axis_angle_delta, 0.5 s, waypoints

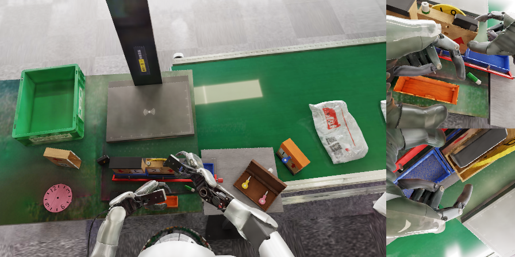R 467 35 109, 2 70 -71, 100 -3 -1, 62, tips 22 104 123, 22 176 123, 2 108 56, -15 114 66, -36 110 60. L 315 77 147, -32 -73 -60, -93 35 7, 37, tips 21 -110 125, 23 -157 127, 2 -109 60, -15 -115 69, -37 -114 64. Camera 73 -34 1300, 43 -1 -90, -3 -100 -1

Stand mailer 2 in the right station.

right position: 0.1 0.8 -1.7; rotation: -0.73 -0.59 0.34 0.3; gripper: 6.6; thumb: 0.0 0.0 0.0; index: 0.0 -0.1 0.0
left position: 0.0 0.0 0.0; gripper: 3.7; thumb: 0.0 -0.1 0.0; index: 0.0 0.1 0.0; middle: 0.0 0.0 0.0
